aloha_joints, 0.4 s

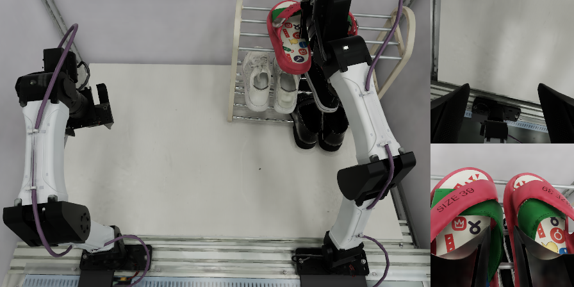R joints 16 108 128 -37 23 -3, 518 -219 434, 96 -11 -26, -7 -99 15, 27. L joints 7 83 97 -80 -5 -7, 278 357 281, 41 12 -90, 27 -96 0, 86. Camera -170 26 975, 50 1 -86, 2 -100 0
[0.124, 1.451, 1.700, -1.394, -0.082, -0.117, 0.99, 0.288, 1.881, 2.238, -0.644, 0.403, -0.047, 0.31]

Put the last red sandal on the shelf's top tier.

[0.124, 1.451, 1.700, -1.394, -0.082, -0.117, 1.00, 0.293, 1.880, 2.249, -0.671, 0.404, -0.054, 0.32]
